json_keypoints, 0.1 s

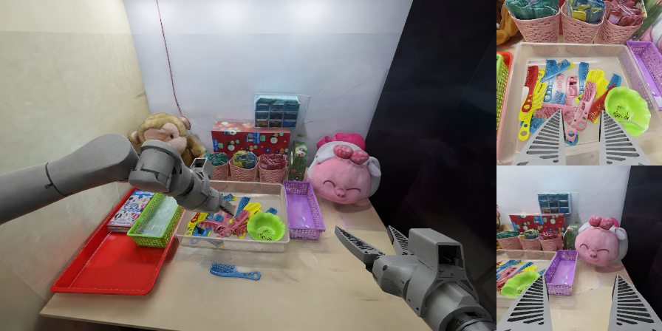R 216 -256 205, 94 1 -35, 1 -100 0, 119. L 356 118 125, 48 -24 -84, -21 -96 16, 66. Base. Camera -116 24 608, 84 1 -54, 1 -100 0
{"right": {"points": [103.4, -257.0, 247.0, 215.2, -186.8, 204.9, 216.3, -325.5, 204.8]}, "left": {"points": [298.2, 147.3, 226.1, 346.6, 76.5, 131.7, 365.1, 159.7, 118.2]}, "base": [0.0, 0.0, 0.000]}

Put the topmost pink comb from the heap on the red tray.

{"right": {"points": [103.6, -257.0, 247.2, 215.4, -186.8, 205.1, 216.4, -325.5, 204.9]}, "left": {"points": [345.5, 129.3, 233.2, 383.9, 65.0, 132.4, 404.3, 135.3, 122.4]}}
